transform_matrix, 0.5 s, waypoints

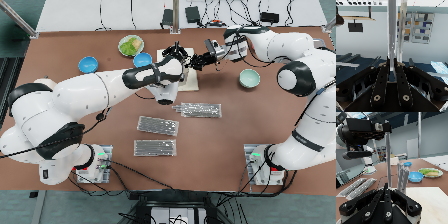R 525 -62 190, -24 95 -20, 96 21 -19, 0. L 544 1 360, 98 -16 -13, 16 99 -5, 9. Camera -54 28 1051, 31 3 -95, 0 -100 -3
right matrix: 0.138 0.960 -0.243 0.525 0.234 0.207 0.950 -0.062 0.963 -0.188 -0.196 0.190; gripper: 0.000
left matrix: -0.132 0.157 0.979 0.544 -0.027 0.986 -0.162 0.001 -0.991 -0.048 -0.126 0.360; gripper: 0.009

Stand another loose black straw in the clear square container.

right matrix: 0.146 0.958 -0.248 0.521 0.249 0.207 0.946 -0.065 0.958 -0.200 -0.208 0.174
left matrix: -0.136 0.151 0.979 0.546 -0.031 0.987 -0.157 0.004 -0.990 -0.052 -0.129 0.281; gripper: 0.000
